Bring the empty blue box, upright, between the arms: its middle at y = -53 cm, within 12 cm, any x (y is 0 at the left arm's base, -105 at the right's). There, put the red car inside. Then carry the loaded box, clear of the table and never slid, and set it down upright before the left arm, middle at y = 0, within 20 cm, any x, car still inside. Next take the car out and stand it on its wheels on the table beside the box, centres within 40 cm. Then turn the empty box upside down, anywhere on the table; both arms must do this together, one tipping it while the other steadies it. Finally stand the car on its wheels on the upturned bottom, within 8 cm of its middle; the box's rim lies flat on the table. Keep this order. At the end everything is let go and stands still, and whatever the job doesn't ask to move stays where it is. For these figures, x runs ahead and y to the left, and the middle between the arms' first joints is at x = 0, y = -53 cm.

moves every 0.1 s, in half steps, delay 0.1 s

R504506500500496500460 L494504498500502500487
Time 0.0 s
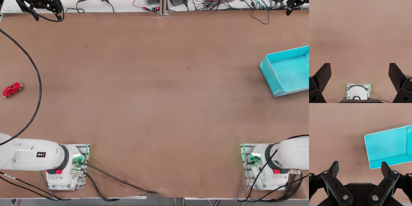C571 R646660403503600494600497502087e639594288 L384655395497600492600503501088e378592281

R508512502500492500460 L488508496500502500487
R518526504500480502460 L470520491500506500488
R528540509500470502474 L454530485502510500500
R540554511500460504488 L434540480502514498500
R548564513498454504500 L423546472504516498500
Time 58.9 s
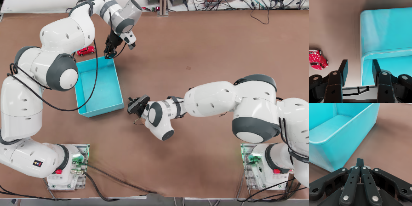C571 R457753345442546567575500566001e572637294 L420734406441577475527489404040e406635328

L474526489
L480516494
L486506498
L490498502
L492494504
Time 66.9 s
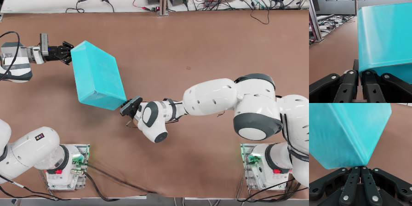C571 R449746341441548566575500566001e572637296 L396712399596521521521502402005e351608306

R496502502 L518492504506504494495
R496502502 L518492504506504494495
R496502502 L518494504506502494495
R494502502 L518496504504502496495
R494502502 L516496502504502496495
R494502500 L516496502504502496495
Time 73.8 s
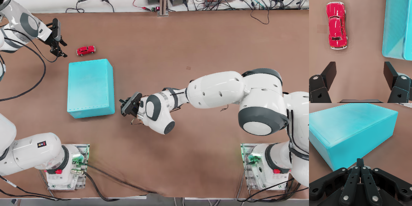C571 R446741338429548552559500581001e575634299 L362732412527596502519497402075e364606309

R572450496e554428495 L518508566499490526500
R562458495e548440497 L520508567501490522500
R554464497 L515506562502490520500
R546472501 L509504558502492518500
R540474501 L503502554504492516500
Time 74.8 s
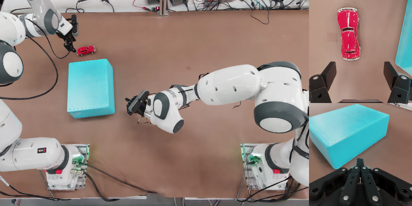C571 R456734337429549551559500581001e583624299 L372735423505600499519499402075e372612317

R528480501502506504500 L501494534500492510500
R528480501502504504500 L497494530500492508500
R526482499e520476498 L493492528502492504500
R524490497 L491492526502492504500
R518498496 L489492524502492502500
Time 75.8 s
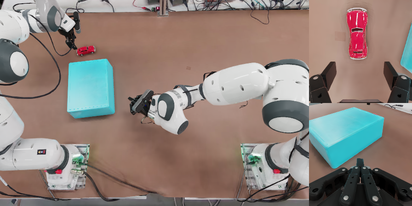C571 R460731337429547553560500580001e586620298 L372735427500600500523500403075e374614319

R492504502
R492504502
R492504502
R492504502
R494504502
R494506502
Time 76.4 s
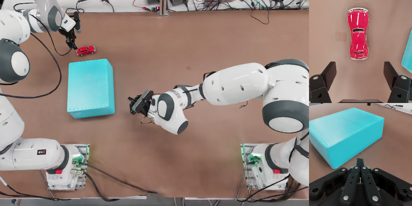C571 R460730337429547553560500580001e586620298 L372735427500600500523500403075e374614320

R494506500
R496508500
R498506498
R498504498
hold
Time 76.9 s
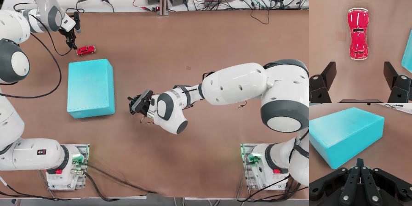C571 R459731338429547553560501580001e585621299 L372735427500600500523500403075e374614320

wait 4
L504504498
L508508500
L518522504
L528536509
L538554513
L542570519
L535578523
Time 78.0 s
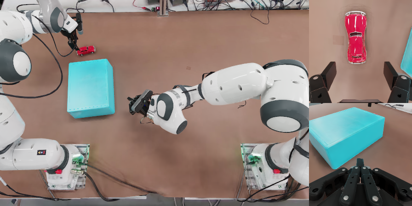C571 R459731337429547553560501580001e585621299 L375738427500600499522498403075e375616321

L525582525
L515578524
L509572522
L505560522
L506552520
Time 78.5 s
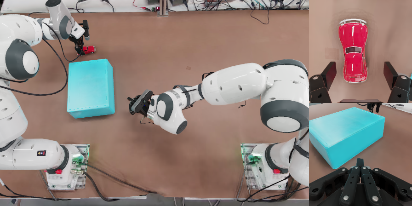C571 R459732337429547553560501580001e585621299 L378751427500600498522498402075e376621326

L506538520
L506530518
L506520518
L506516516
L506512516
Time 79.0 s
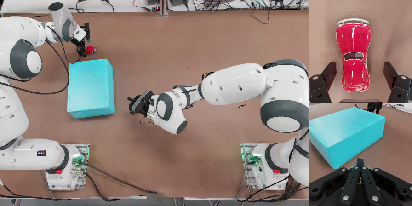C571 R459732337429547553560501580001e585621299 L378756428500600498522498402075e376624328

L506512516
L506512516504496500460
L506512516504496500460
L506512512504498500460
L504510508502500500460
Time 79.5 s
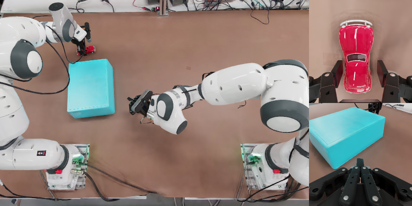C571 R459732337429547553560501580001e585621299 L379756429500600499523499403048e376625328

L502506500500500500460
L502502498500500500460
L502488498500500500460
L502474498
L500438498
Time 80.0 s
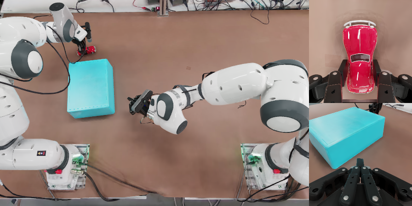C571 R459732337429547553560501580001e585621299 L379756430500600500523500403040e377625328

L500402496
L498368492
L498346486
L498344482
L499350478
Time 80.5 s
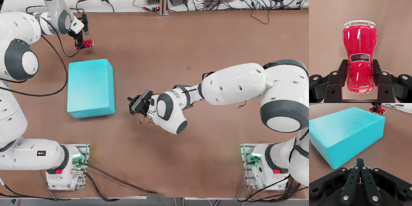C571 R459731337429547553560501580001e585621299 L379740432500600501523501403040e377619324

L499382478
L498412480
L498450482
L498476484
L498490486
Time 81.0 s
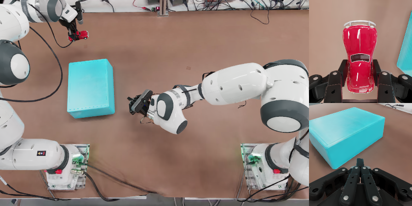C571 R459731337429547553560501580001e585621299 L379722431500600502523501403040e377612317

L498492486
L498492488
L498490492
L500490494
L500492496
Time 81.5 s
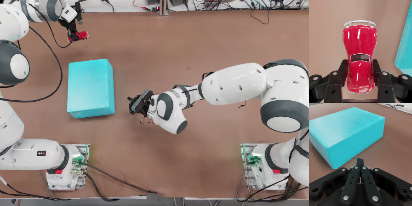C571 R459731337429547553560501580001e585621299 L379722430500600500523500403040e377612317

L502494496
L502498496
L502502496
L502504496
L502504496
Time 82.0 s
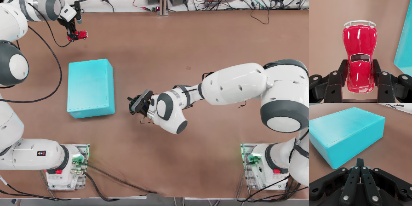C571 R459731337429547553560501580001e585621299 L379721430500600500523500403040e377611316

L502504498
hold
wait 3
L504500494
L506500486
L511500466
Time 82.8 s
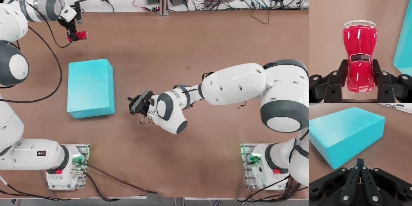C571 R459731337429547553560501580001e585621299 L379721429500600499524499403040e377611316

L517500452
L524500433
L528500417
L530500407
L530498403
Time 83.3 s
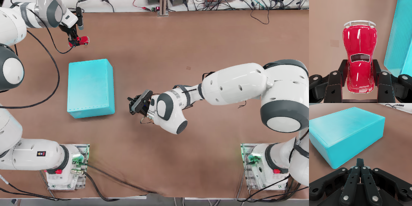C571 R459731337429547553560501580001e585621299 L381722421500600499523499403040e378607311

L530498401
L532498403
L532498405
L534498407
L534498407
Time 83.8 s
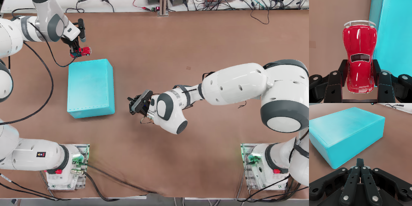C571 R459731337429547553560501580001e585621299 L386723404500600498523498403040e379599299

L534496409
L534496409
L534494409
L534494411
L534494411
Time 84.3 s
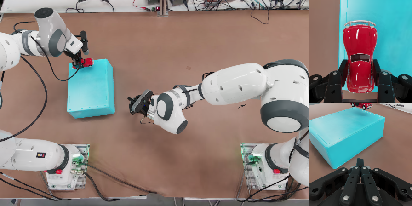C571 R459731337429547553560501580001e585621299 L392724384501600498523498403040e379594285

L534492411
L534492413
L532494417
L530496423
L525506439
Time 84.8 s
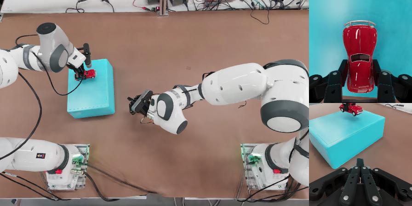C571 R459731337429547553560501580001e585621299 L397725369501600497523497403040e380591273

L521514454
L517522476
L512528492
L512522502
L514518510
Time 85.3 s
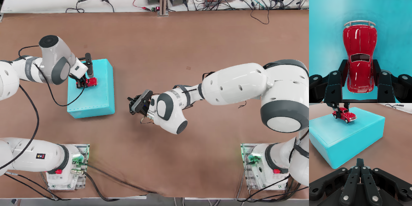C571 R459731337429547553560501580001e585621299 L398730358500600499523499403040e380590267

L514512514
L516508516
L516506516
L516506516
L514506516502500500524
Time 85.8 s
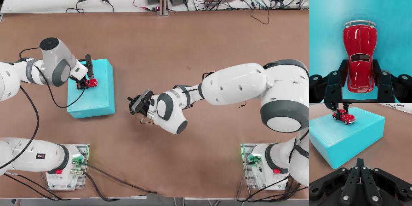C571 R459731337429547553560501580001e585621299 L398731358500600499523499403040e380590267

L514506516502500500524
L512504514502500500524
L508504512500500500516
L504490510
L500476508
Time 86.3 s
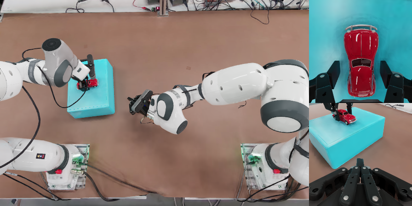C571 R459731337429547553560501580001e585621299 L400732359501600501523500403064e381590268

L496446502
L490422494
L480390482
L471364469
L463364457
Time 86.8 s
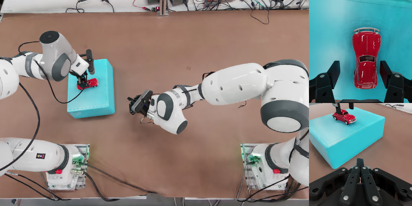C571 R459731337429547553560501580001e585621299 L401726361501600499524499403064e380590266

L457372449e471514355
L461402451e473516381
L467428457
L477460465500506500500
L485482472500506502500
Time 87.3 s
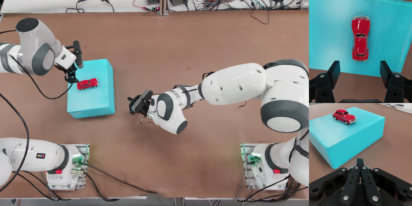C571 R459731337429547553560501580001e585621299 L396704357501600501526500404064e378591247

L487494476498508502500
L489498476498508502500
L487496476498506502500
L487496478498506502500
L488494482500506502500
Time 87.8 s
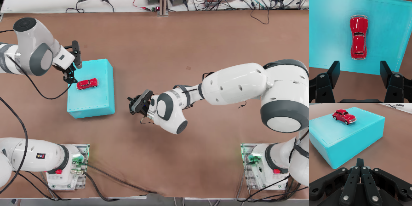C571 R459731337429547553560501580001e585621299 L395704356501600500526500403064e377592245

L490492486
L494492490
L496496494
hold
hold
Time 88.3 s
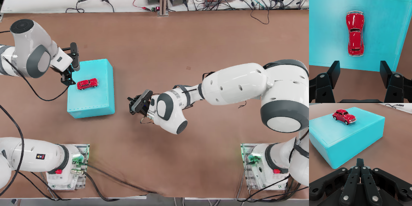C571 R459731337429547553560501580001e585621299 L394703353500600500523500403064e376592242

L502502504
L502502504
L502502504
L502502504
L502502504
L502502504
L502502504
L502502504
L502502504
L502502504
L502502504
L502502506
L502500506
L502498506
L502498506
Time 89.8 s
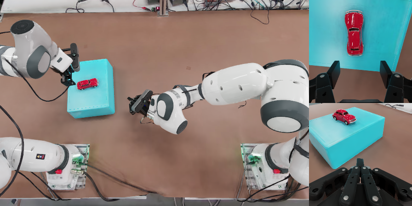C571 R459731337429547553560501580001e585621299 L394703353500600500523500403064e376592242

L502498504
hold
hold
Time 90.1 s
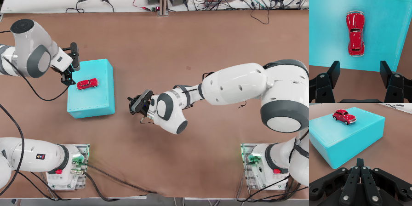C571 R459731337429547553560501580001e585621299 L394703353500600500523500403064e376592242

done
